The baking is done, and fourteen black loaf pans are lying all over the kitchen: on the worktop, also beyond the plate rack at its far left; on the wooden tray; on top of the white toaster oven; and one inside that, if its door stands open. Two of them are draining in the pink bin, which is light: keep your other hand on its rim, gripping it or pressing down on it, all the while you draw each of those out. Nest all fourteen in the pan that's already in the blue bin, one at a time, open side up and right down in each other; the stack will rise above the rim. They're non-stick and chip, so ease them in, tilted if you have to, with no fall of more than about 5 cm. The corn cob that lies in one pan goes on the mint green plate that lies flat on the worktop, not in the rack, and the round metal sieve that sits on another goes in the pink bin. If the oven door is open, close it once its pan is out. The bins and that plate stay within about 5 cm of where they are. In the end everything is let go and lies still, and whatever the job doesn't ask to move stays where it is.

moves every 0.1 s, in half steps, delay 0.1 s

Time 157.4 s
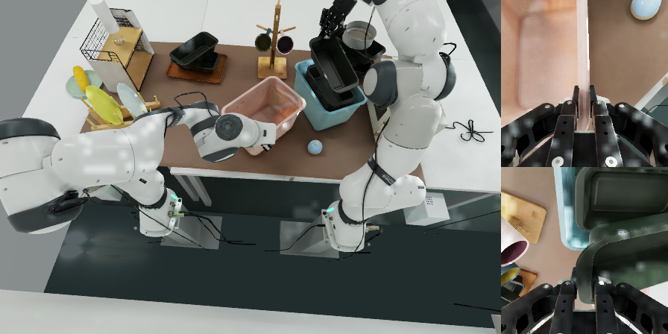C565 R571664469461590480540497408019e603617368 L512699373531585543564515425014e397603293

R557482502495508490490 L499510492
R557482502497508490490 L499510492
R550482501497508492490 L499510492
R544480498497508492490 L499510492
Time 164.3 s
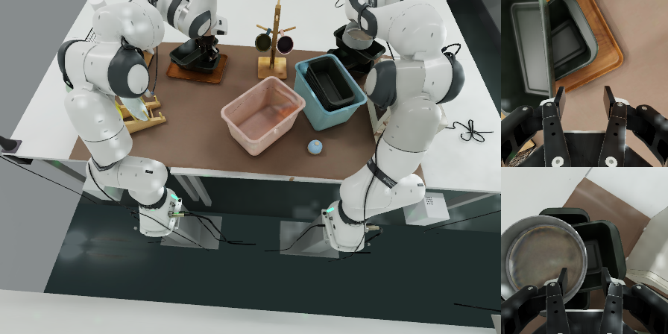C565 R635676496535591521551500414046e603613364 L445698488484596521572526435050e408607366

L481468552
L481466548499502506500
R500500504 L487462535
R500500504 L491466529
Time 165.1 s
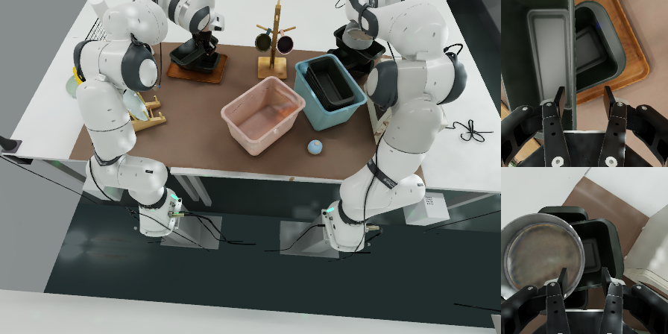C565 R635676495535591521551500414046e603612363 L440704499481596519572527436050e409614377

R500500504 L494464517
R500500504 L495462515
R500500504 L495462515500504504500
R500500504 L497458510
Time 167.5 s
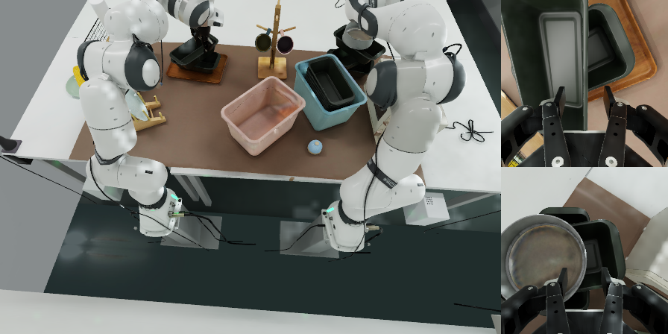C565 R635676496535591521551500414046e603613363 L439700501479596518571528435050e410615379

hold
hold
hold
hold
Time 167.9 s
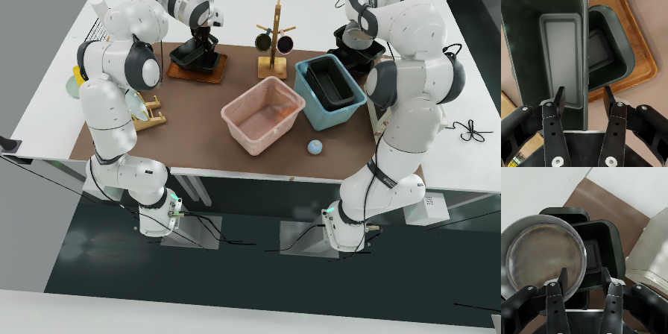C565 R635676496535591521551500414046e603613363 L439700502479596519571528435050e410615379

hold
R506518503
R513536507
R519550510
R522560516
R520562518
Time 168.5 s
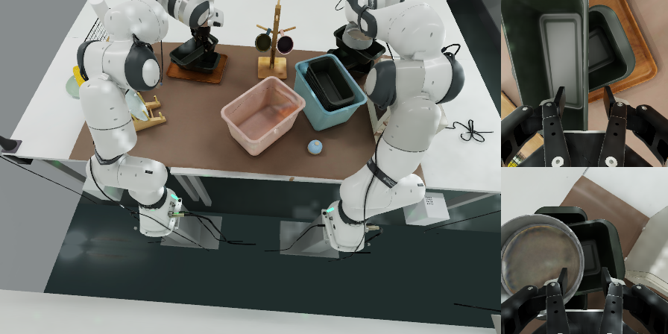C565 R637679496535592519550499414046e603614364 L439700502479596519571528435050e410615379

R518560518
R511542513504498502490
R505526510504498502490
R500512504504498502490
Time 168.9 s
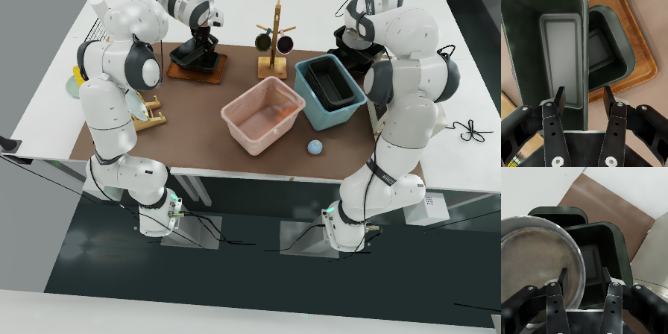C565 R640687498536591519550498414041e604616367 L439700502479596519571528435050e410615379

R498506502
R498506502504498502464
R498506502504498502464
R500506500502500502466
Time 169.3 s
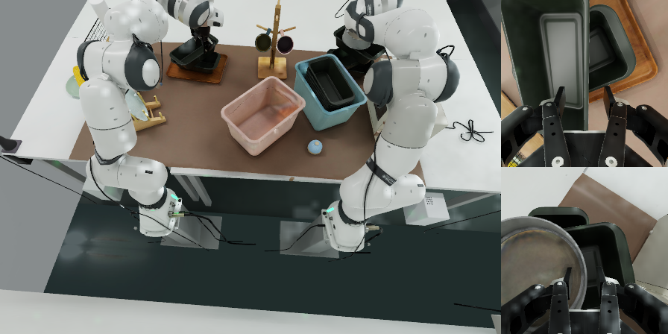C565 R640688499536591520551499414025e604617368 L438700502479596519571528435050e410615379

R500506496502500502483
R500504496500500502493
R499504494500500502493
R495480492500500502493
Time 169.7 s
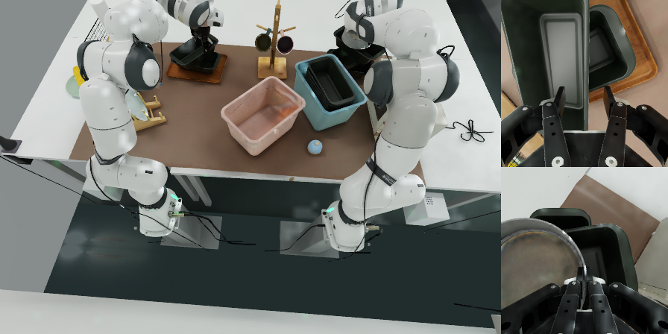C565 R640688499536591521551500414007e604616367 L438700502479596519571528435050e410615379

R493454491
R480432484498492502493
R468416477498486502493
R444424465496474502493
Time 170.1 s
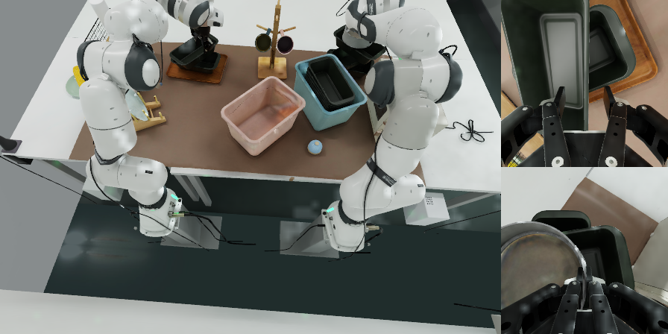C565 R640684499536591522552501415007e604615366 L438700502479596519571528435050e410615379

R423440453496466502493
R410464443494460503493
R406478439496456500493
R406486439498454500493
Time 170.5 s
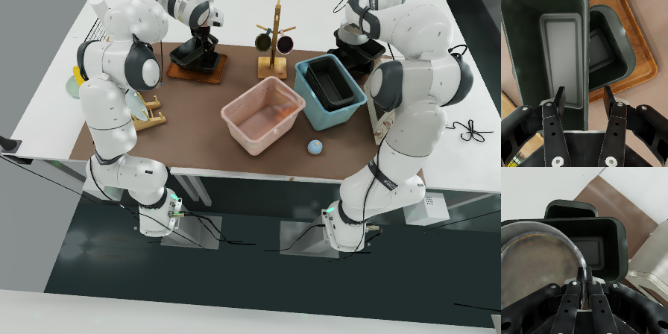C565 R631676494531591526564500423007e603609358 L438700502479596519571528435050e410615379

R410488439500454500493
R412488438500454500493
R414486438500454500493
R414486438500454500493
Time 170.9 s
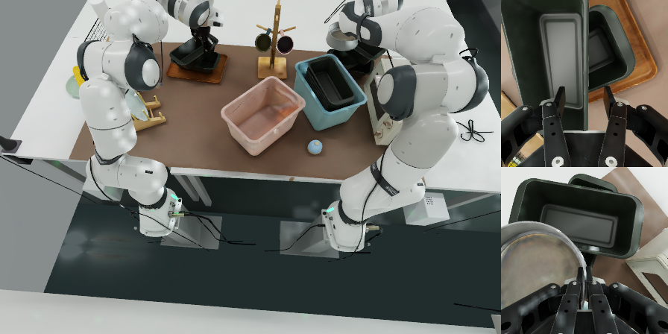C565 R618676487524592532579500439007e602603347 L439700502480596519571528435050e410615379

R412486440500454500493
R410486443500454500493
R408486443500454502493
R408486445500452504493
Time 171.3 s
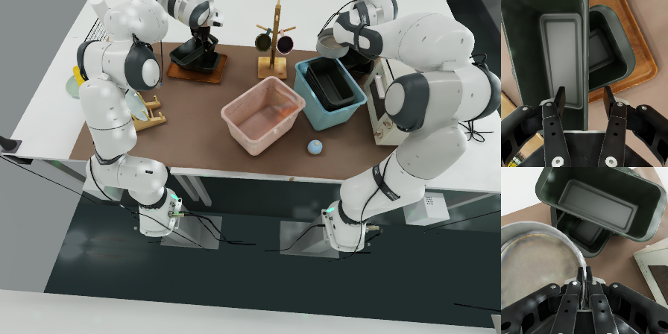C565 R606676479519591536591498458007e602599338 L438700502480596519571528435050e410615379

R408484445500452504493
R408484445500454504493
R406484445500454504493
R406482445500454504493
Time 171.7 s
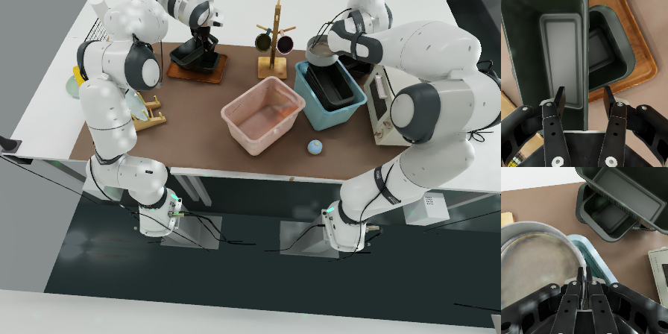C565 R594676471510591539598498479007e601597330 L438700502480596519571528435050e410615379

R406482447500454504493
R406482447500454504493
R406482447501454506493
R407482449501454506493
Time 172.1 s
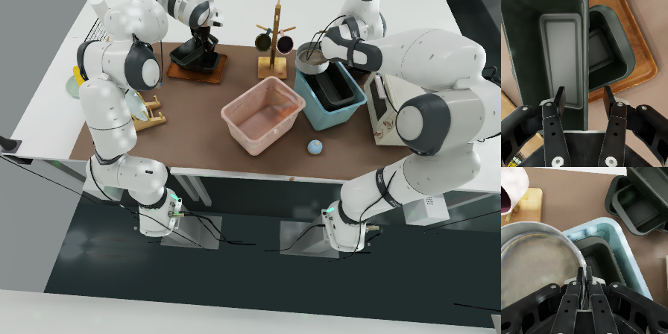C565 R581677463501592540600498501007e602595323 L438700502480596519571528435050e410615379

R407482449500454504493
R407480449502454504493
R405480449502454504493
R404482447501454506493
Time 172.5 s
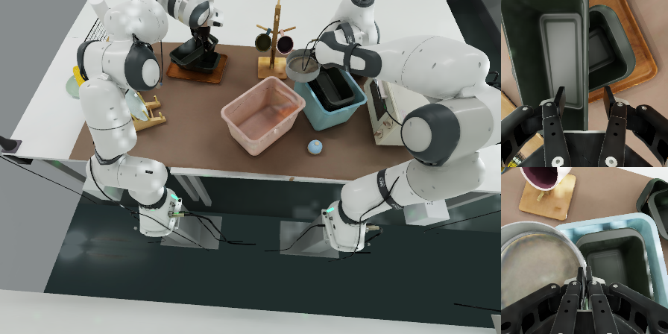C565 R569677456493592539597498523007e602595318 L438700502480596519571528435050e410615379

R404482447501454506493
R404482447501452506493
R405482449502452504493
R405482449502454504493
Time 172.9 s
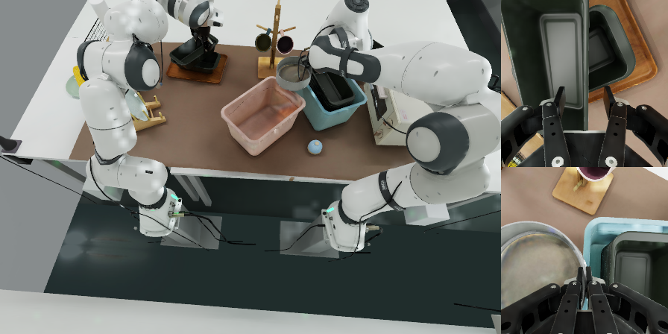C565 R555677447483592535588499547007e603595314 L439700502480596519571528435050e410615379

R404480447500454504493
R402480447501454506493
R402480447501452506493
R404482445499452506493
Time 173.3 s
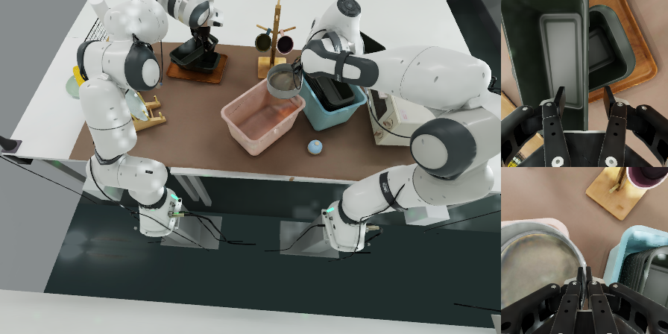C565 R544677441477592532578498563007e604595313 L439700502480596519571528435050e410615379

R404482443498452504493
R404482443498452504493
R404482441498452504493
R408482443496456504493
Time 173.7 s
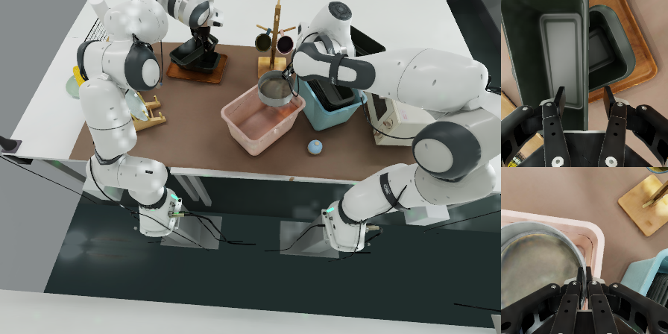C565 R532678434470592526562498578007e604595312 L439700502480596519571528435050e410615379

R416482448496460504493
R427482457496464504493
R445480471496474504493
R449480477496478504493
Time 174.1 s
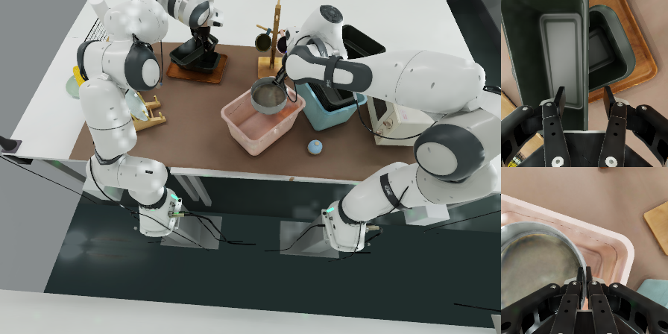C565 R523678427466592521548498588007e604595312 L439700502480596519571528435050e410615379

R452480481494480505493
R450480481494480505493
R452480483494482505493
R452478485494482505493
